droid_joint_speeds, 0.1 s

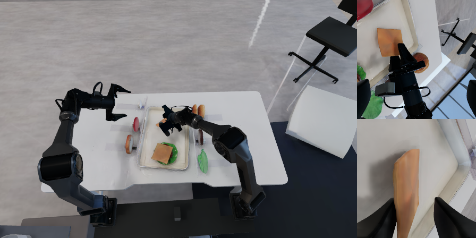R joints 37 124 -87 1 23 -93, 426 26 61, 44 37 -82, 62 53 57, 36. L joints 7 94 -80 -51 67 -37, 394 202 256, 38 -66 -65, 71 -24 66, 99. Camera -128 -2 959, 53 -3 -85, -4 -100 1

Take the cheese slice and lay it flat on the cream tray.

[-0.01, -0.03, 0.07, 0.01, -0.03, -0.01, 0.28, 0.00, 0.00, 0.00, 0.00, 0.00, 0.00, 0.00]
